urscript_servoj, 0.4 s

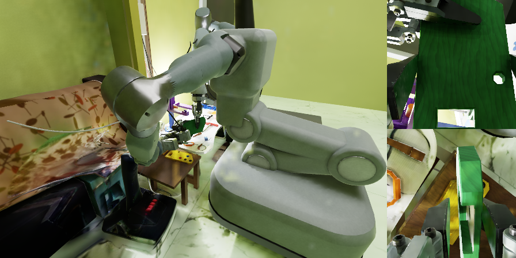R joints -133 -77 89 130 -15 13 -39, 169 71 151, -13 28 -95, -63 72 29, 25. L joints 30 -11 60 -105 62 -45 -46, 192 100 150, -6 -99 -9, -33 10 -94, 74. Camera -223 800 567, 44 -77 -46, -87 -49 -1
servoj([-2.3127, -1.3364, 1.5609, 2.2694, -0.2586, 0.2215, -0.6879]) # right
rq_move(191) # right
servoj([0.5158, -0.1939, 1.0428, -1.8302, 1.0852, -0.7906, -0.8040]) # left
rq_move(69) # left

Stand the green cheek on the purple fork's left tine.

servoj([-2.3544, -1.3285, 1.5831, 2.2642, -0.2762, 0.2295, -0.7294]) # right
rq_move(255) # right
rq_move(173) # left
